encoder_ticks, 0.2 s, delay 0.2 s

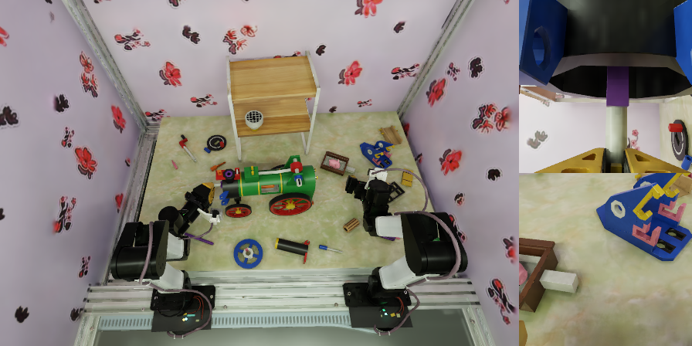R joints 1 89 21 43 14 7, 375 -340 71, 88 -22 -43, -25 -97 -1, 93. L joints 1 89 7 84 37 89, 322 218 151, 83 -56 2, 2 0 -100, 11. Camera -129 44 961, 53 1 -85, -1 -100 -2
2057,3060,2285,2532,2202,2126,93,2054,3063,2127,3008,2465,3066,11

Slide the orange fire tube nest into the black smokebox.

2057,3060,2285,2532,2202,2126,93,2053,3054,2126,2991,2470,3070,0
